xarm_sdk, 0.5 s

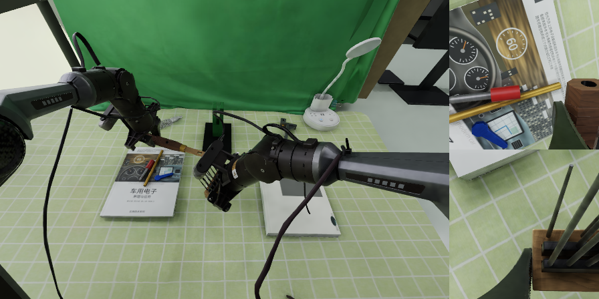R 291 31 73, 30 33 -90, 89 -44 13, 86. L 432 240 92, 25 -8 -97, 91 -31 26, 28. Camera 13 38 515, 67 -2 -74, 1 -100 4
right.set_servo_cartesian([291.0, 31.2, 73.2, 171.6, -24.9, 66.9])
right.set_gripper_position(732)
left.set_servo_cartesian([432.2, 240.0, 92.1, 165.0, -0.2, 71.1])
left.set_gripper_position(239)

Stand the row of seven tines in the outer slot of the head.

right.set_servo_cartesian([306.9, -27.8, 95.3, 163.1, -23.7, 68.4])
right.set_gripper_position(382)
left.set_servo_cartesian([425.2, 208.5, 93.8, 164.9, 0.2, 66.8])
left.set_gripper_position(0)
